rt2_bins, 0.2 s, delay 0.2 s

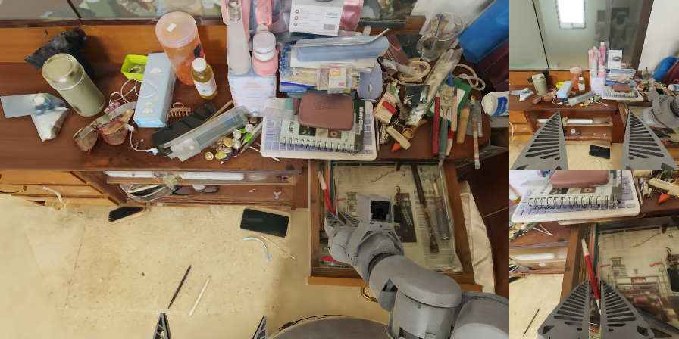R 550 58 18, 53 13 -84, 1 -99 -14, 18. L 338 266 269, 93 2 -37, 2 -100 1, 119. Camera 370 192 717, 38 7 -92, 5 -100 -5

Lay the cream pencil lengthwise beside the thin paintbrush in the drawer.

0 142 118 162 117 102 119 214 128 128 128 128 128 128 2
